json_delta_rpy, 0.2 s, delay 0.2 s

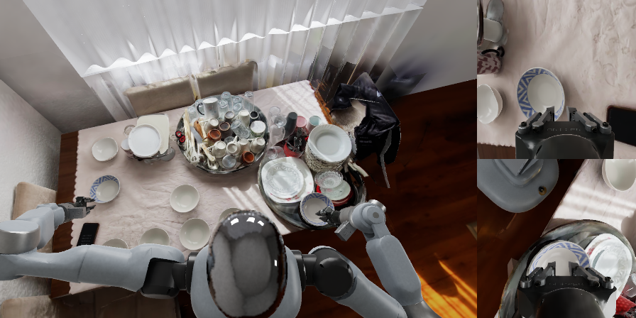R 235 -325 163, 28 28 -92, 65 65 39, 23. L 332 701 110, 46 0 -89, -89 0 -46, 22. Camera -45 6 1266, 46 1 -89, -1 -100 -2

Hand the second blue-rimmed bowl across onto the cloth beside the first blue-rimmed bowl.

{"right": {"position": {"x": -5.7, "y": -15.4, "z": -5.7}, "rotation": {"roll": -0.4, "pitch": -0.1, "yaw": -0.3}}, "left": {"grip": 0.23}}
